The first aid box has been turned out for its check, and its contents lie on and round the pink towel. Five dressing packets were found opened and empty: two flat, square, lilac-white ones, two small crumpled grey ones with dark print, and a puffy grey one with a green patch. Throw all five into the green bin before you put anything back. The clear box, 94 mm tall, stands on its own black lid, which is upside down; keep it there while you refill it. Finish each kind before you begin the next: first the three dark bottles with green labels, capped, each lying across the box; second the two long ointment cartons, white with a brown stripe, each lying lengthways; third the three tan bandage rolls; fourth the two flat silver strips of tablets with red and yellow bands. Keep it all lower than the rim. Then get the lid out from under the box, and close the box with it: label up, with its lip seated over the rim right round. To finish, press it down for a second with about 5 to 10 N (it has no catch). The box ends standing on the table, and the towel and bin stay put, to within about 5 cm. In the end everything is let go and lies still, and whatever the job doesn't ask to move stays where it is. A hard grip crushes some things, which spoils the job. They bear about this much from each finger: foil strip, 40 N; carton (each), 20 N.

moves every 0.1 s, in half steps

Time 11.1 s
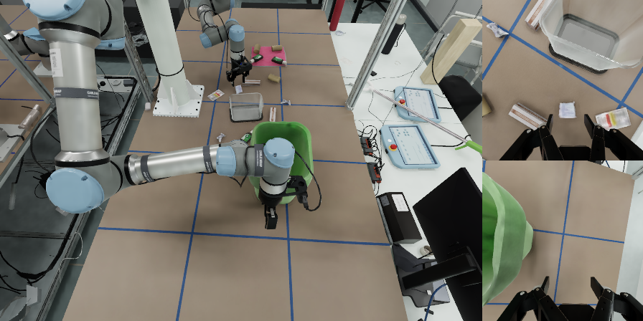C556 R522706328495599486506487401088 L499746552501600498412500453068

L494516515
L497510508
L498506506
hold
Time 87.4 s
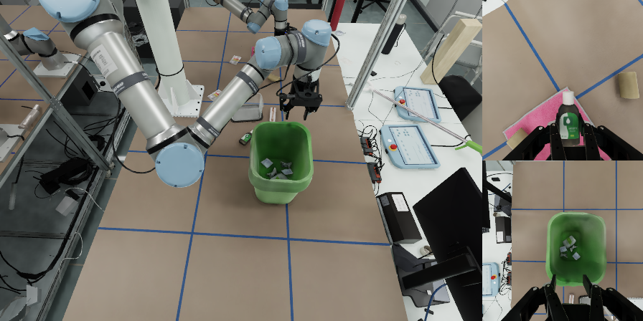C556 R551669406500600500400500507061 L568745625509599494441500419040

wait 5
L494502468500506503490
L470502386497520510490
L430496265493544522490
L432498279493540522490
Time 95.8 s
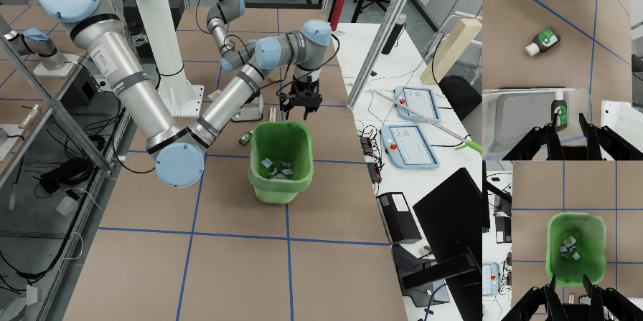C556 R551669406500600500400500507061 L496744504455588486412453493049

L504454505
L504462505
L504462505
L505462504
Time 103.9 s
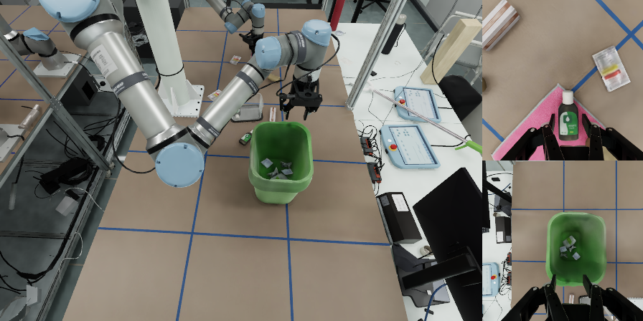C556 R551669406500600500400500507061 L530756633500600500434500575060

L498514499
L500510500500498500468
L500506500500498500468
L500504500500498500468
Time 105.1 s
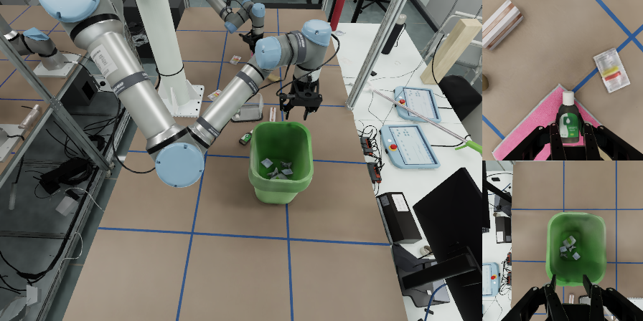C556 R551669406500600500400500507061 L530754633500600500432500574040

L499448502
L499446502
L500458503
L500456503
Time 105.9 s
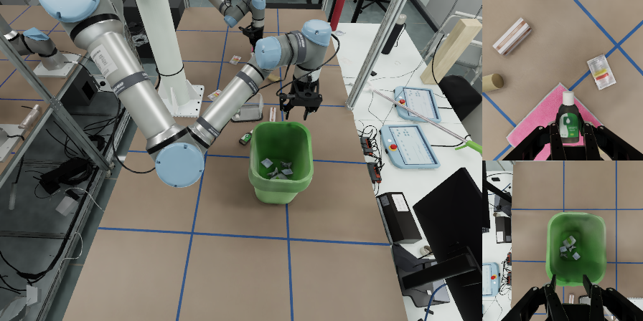C556 R551669406500600500400500507061 L530744633500600500432500573040

L499448502
L499446502
L499458502
L500470503
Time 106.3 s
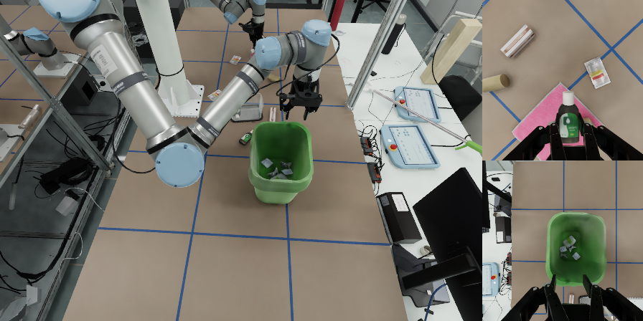C556 R551669406500600500400500507061 L530738633500600500432500573040

L500480503
L502488501
L502492501
L500494500
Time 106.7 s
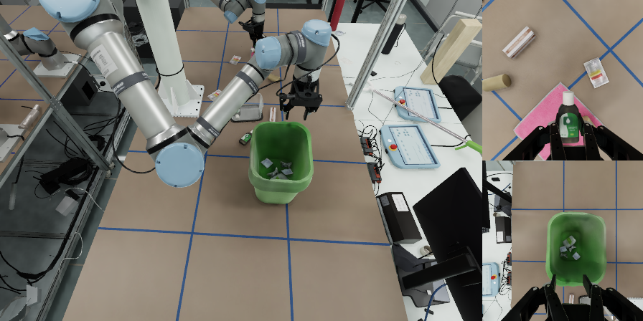C556 R551669406500600500400500507061 L530737633500600500432500573040

L500496500
hold
hold
hold
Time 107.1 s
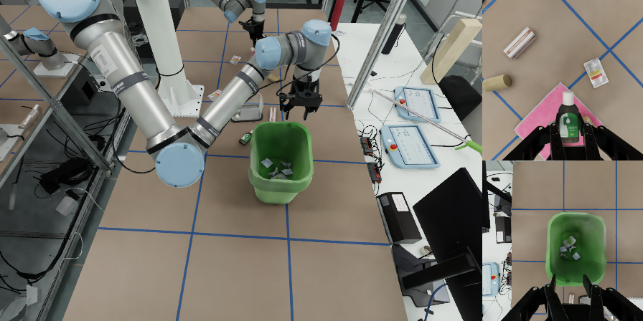C556 R551669406500600500400500507061 L530736633500600500432500574040

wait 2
L502502497
L508506479501494498490
L519512454504488495490
L529520420504480491490
L538526384508474486490
L543528348509466482490
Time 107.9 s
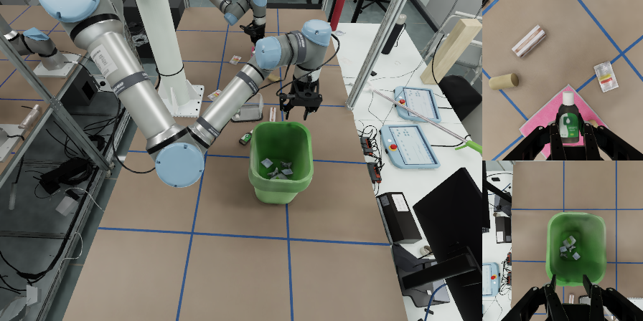C556 R551669406500600500400500507061 L533738625504600502427501569040

L544526312508460479490
L539520278506454475490
L531512249503450470490
L519506298501462476490
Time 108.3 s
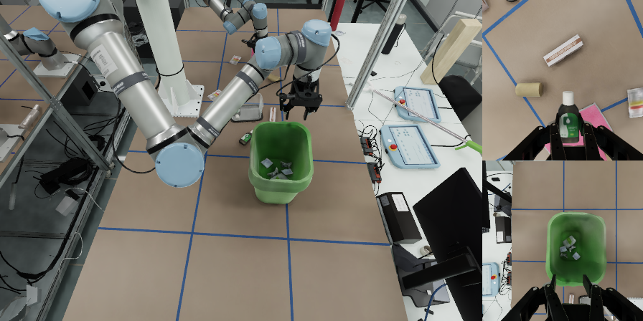C556 R551669406500600500400500507061 L539740601513599507417507555040

L510496281497460473490
L497484264496456472490
L484470235492452467490
L483472284492460474490
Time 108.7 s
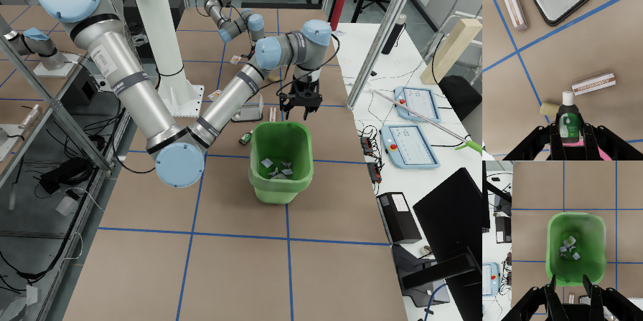C556 R551669406500600500400500507061 L539739574523597509410518539040

L470458271489458472490
L459444266484458471490
L448426250481456469490
L456438301483466475490
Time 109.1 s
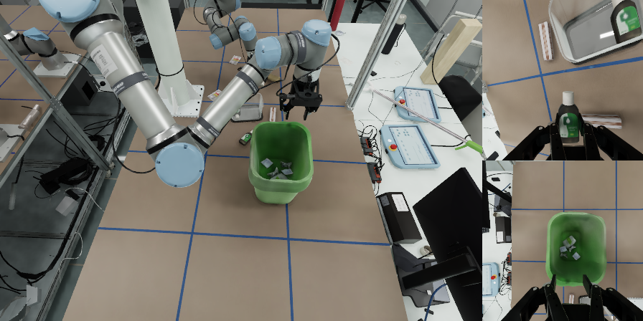C556 R551669406500600500400500507061 L535733546533594508407531521040

L447428302482466477490
L443422311479466477490
L439414316479466477490
L440414329478468479490
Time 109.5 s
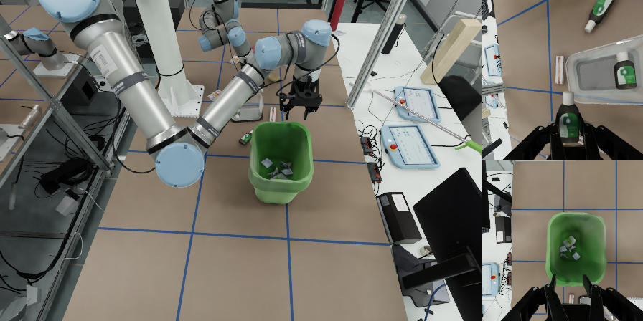C556 R551669406500600500400500507061 L529724523541591506409541506040

L445422355481474481490
L458440392485480487490
L471458429492488491490
L482476457494494495490
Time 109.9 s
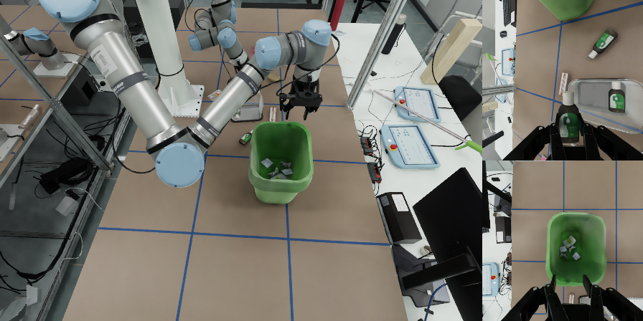C556 R551669406500600500400500507061 L524717509546589504412547495040

L489486477
L494494488
L496496492
L498498493
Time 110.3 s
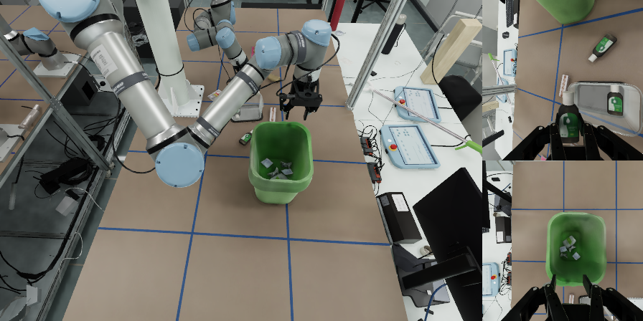C556 R551669406500600500400500507061 L523716508547588504412547493040

L498498493
L498498496
hold
hold
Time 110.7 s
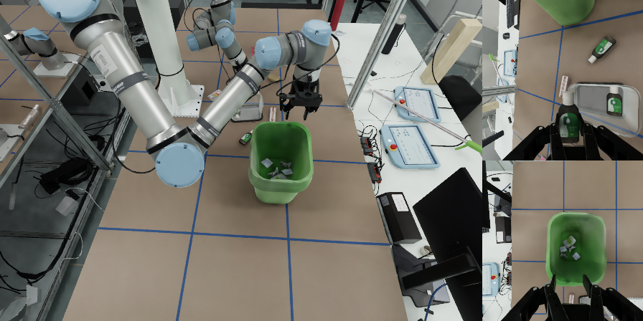C556 R551669406500600500400500507061 L523715507547588503412547493040

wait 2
L502514501
L502526501
L502536501
L500546503
L501552506
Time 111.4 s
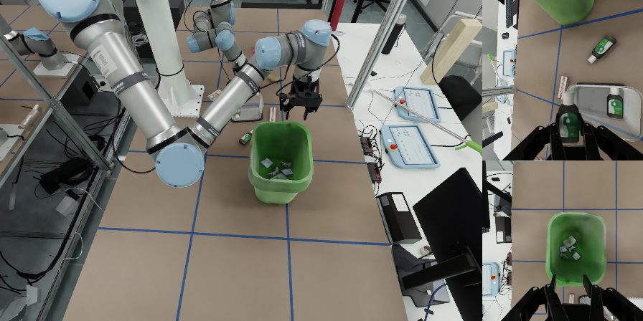C556 R551669406500600500400500507061 L523719507547588503412547493040

L499554504
L499542504
L500542503
L502544504
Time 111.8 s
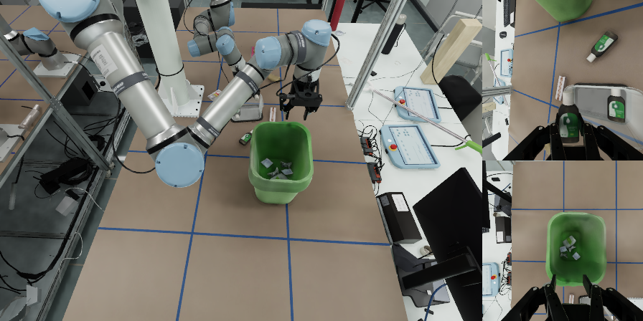C556 R551669406500600500400500507061 L523724507547588503412547493040

L502548504
L502550504
L501552506
L499554504
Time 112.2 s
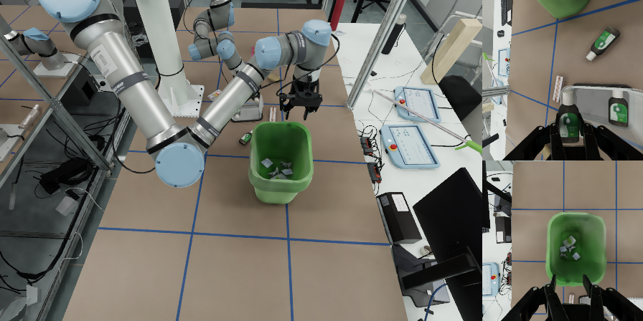C556 R551669406500600500400500507061 L523729507547588503412547493040

L499542504
L499542504
L499544504
L502548504
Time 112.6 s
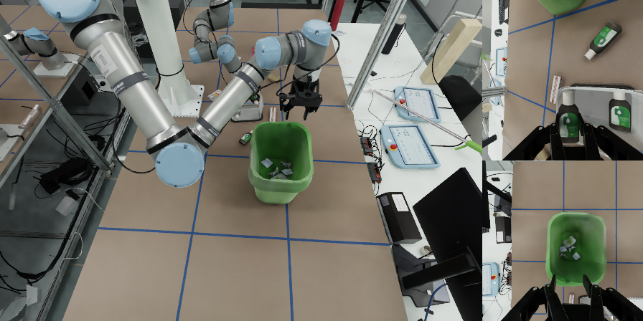C556 R551669406500600500400500507061 L523734507547588503412547493040

L502552504
L502552504
L501554506
L499542504
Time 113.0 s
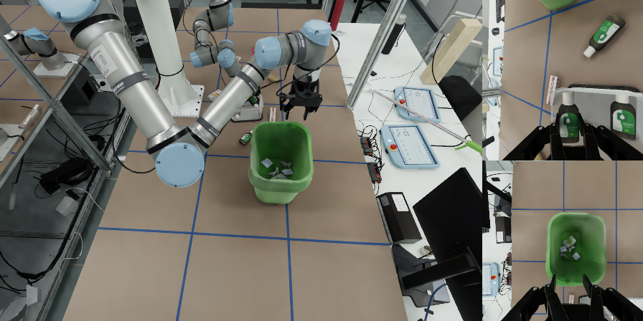C556 R551669406500600500400500507061 L523740506547588503412547493040

L499542504
L499544504
L501548506
L501550506
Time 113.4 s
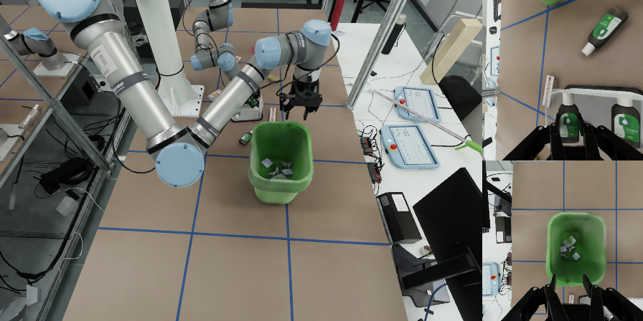C556 R551669406500600500400500507061 L523744506547588503412547493040

L501552506
L502554504
L502542504
L500538503
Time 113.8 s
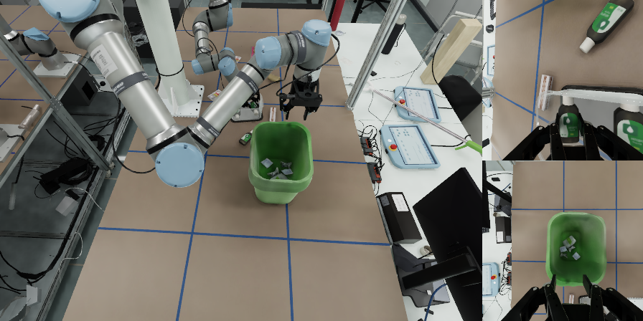C556 R551669406500600500400500507061 L523750507547588503412547493040

L500530503
L500526503
L500520503
L500516503
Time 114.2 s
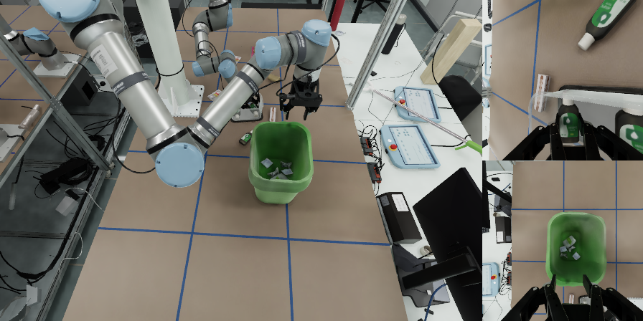C556 R551669406500600500400500507061 L523753507547588503412547493040

L499512502
L499508502
L499506502
L500502503500500500514
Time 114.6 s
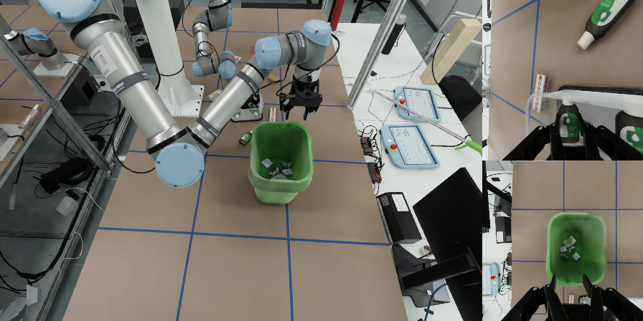C556 R551669406500600500400500507061 L523754507547588503412547493040

L502500501500500500510
L502500501500500500510
L502498501500500500510
L500486503500500500507
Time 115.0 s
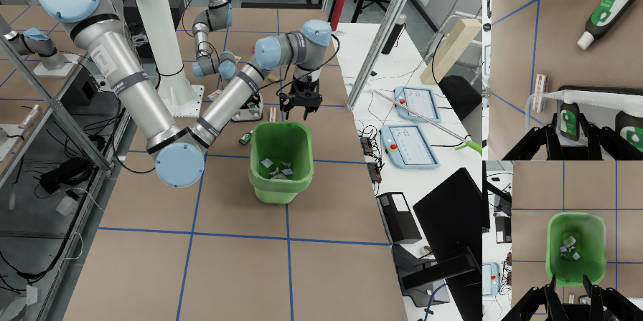C556 R551669406500600500400500507061 L523754507547588503412547493050

L500474503
L500462503
L502456504
L502454504
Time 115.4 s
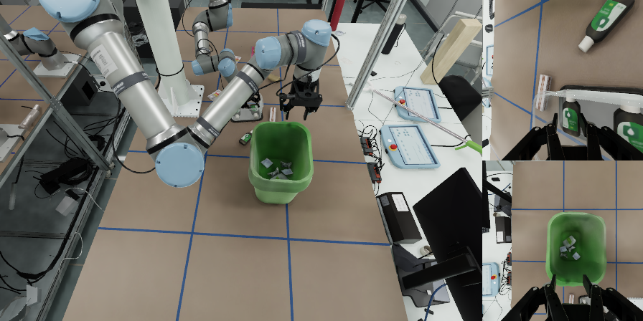C556 R551669406500600500400500507061 L523750507547588503412547493049

L502462504
L502462504
L502460504
L502456504
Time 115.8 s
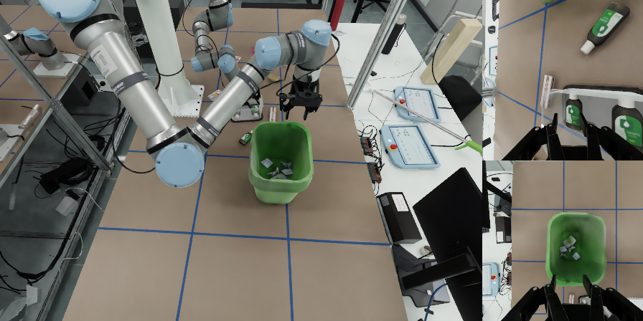C556 R551669406500600500400500507061 L523746507547588503412547493049

L502452504
L502450501
L502460501
L502460501
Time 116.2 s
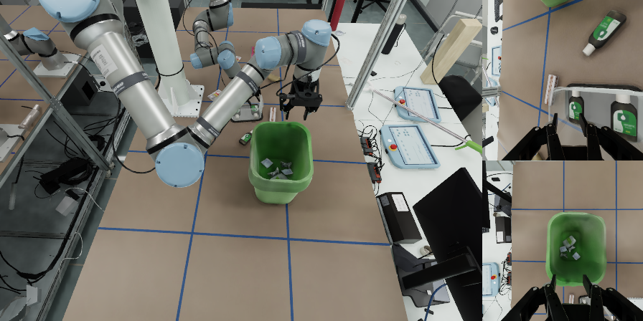C556 R551669406500600500400500507061 L523741507547588503412547493049

L501456498
L501452498
L501448498
L501448498
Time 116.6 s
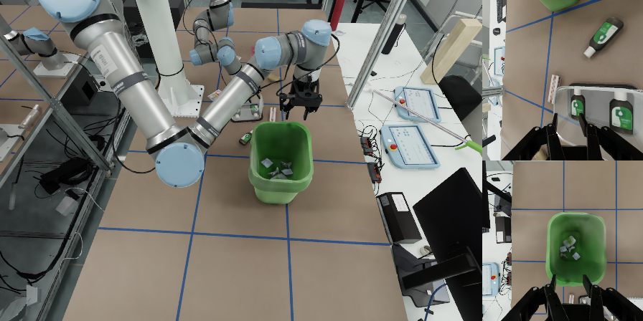C556 R551669406500600500400500507061 L523736507547588503412547493049

L503456500
L503456500
L503456500
L501452498
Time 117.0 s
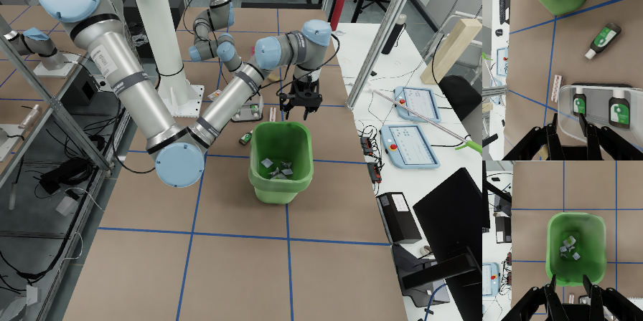C556 R551669406500600500400500507061 L523731507547588503412547493049

L501448498
L501448498
L501452498
L500450500
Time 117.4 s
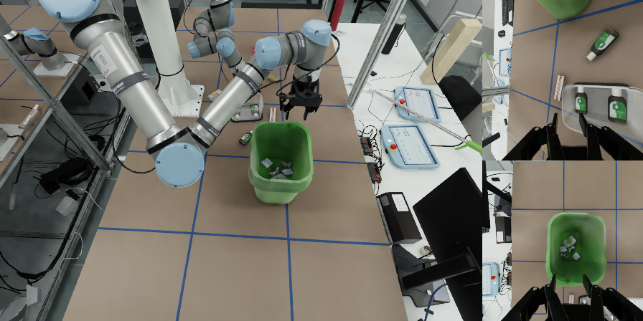C556 R551669406500600500400500507061 L523725507547588503412547493049

L500450500
L500448500
L501448498
L503446500
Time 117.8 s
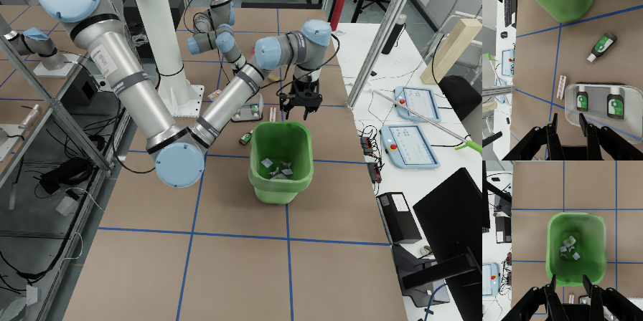C556 R551669406500600500400500507061 L523720507547588503412547493049

L503450500
L503462500
L501474498
L501484498
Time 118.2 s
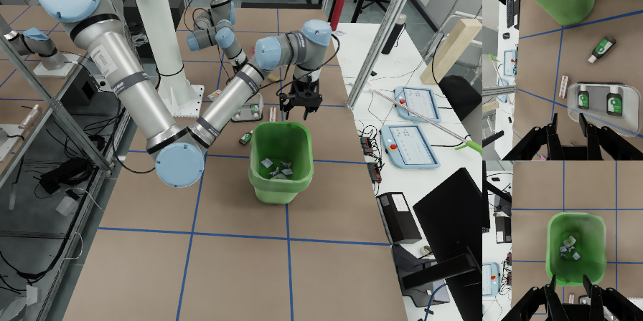C556 R551669406500600500400500507061 L523715507547588503412547493049

L500490500
L500494500
hold
hold
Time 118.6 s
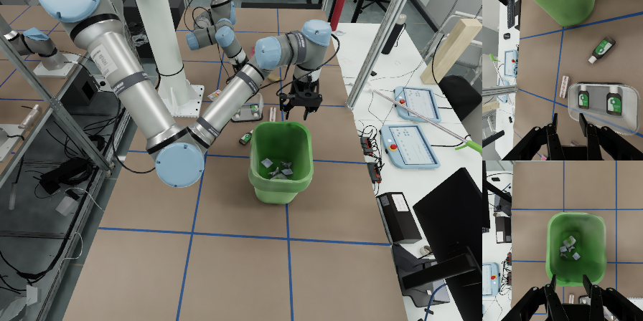C556 R551669406500600500400500507061 L523714507547588503412547493049

hold
hold
hold
hold
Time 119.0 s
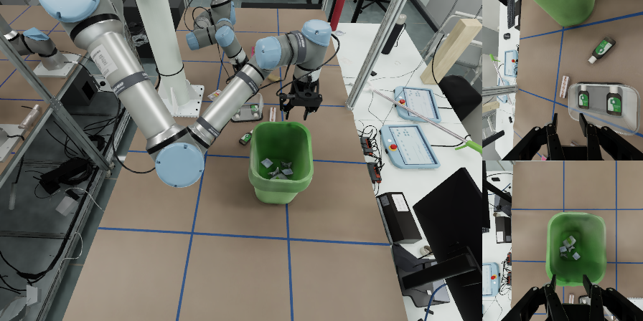C556 R551669406500600500400500507061 L523714507547588503412547493049

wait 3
L501506506500498500500
L503516517498490503500
L505532534492480507500
L507550555486468512500
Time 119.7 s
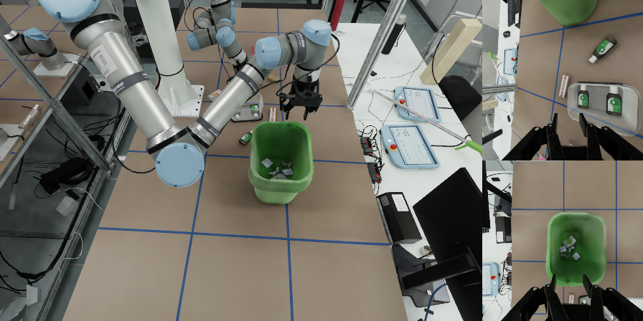C556 R551669406500600500400500507061 L523716508546589504412546490049

L510566577481454516500
L509578599476440519500
L509588619471428523500
L508594635469418525500
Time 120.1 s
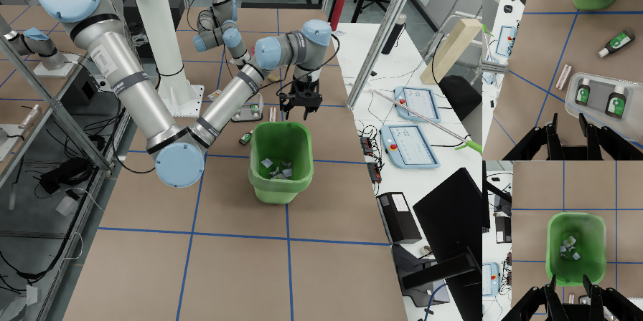C556 R551669406500600500400500507061 L524725519538592505414537466049

L505596648467410528500
L501592657469404529500
L496586664470400530500
L492578666472398531500
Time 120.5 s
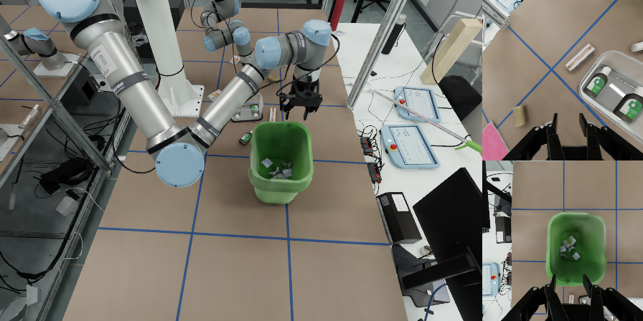C556 R551669406500600500400500507061 L524736537525597504431521431049

L488568665476398532500
L484558657480400530500
L481546647483406530500
L480536632485414527500
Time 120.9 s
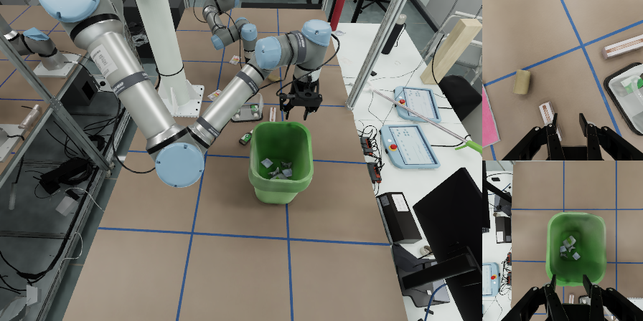C556 R551669406500600500400500507061 L523744556511599503463507407049

L480526615489426522500
L481518593491440518500
L486510567495456514500
L491506543496472509500
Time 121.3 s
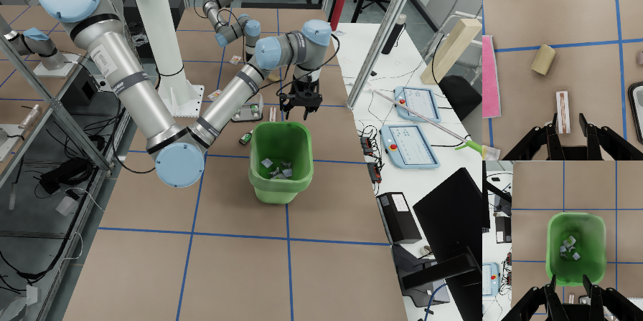C556 R551669406500600500400500507061 L521747568502600501488501401049

L495502524498484506500
L498500513499492502500
L498498506
hold
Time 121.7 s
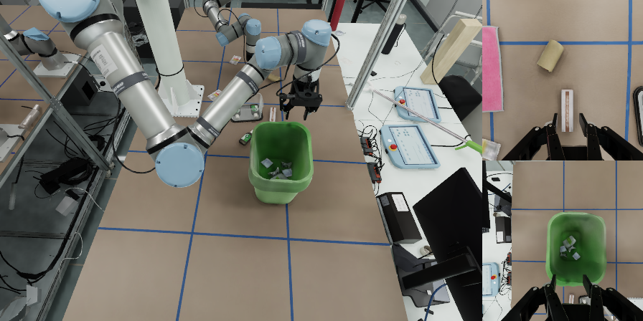C556 R551669406500600500400500507061 L520747570500600500493500400049

hold
hold
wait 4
R499502504
R497510520499508502500
